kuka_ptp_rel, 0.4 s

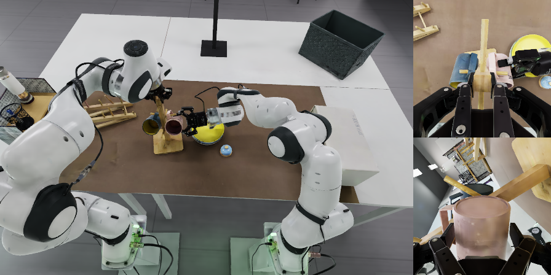R joints 20 33 13 -105 98 109 -16, 467 173 157, -23 97 -4, -52 -16 -84, 87. L joints -16 -24 -9 -127 3 118 -26, 468 224 325, 30 2 -95, 7 -100 0, 26. Camera -183 -1 1040, 55 1 -84, 4 -100 2

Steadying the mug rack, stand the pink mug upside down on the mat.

R: PTP_REL {A1 -0.13, A2 -0.16, A3 0.25, A4 -0.11, A5 -0.15, A6 0.40, A7 -0.37}
R: GRIP(44.2)
L: GRIP(0.4)
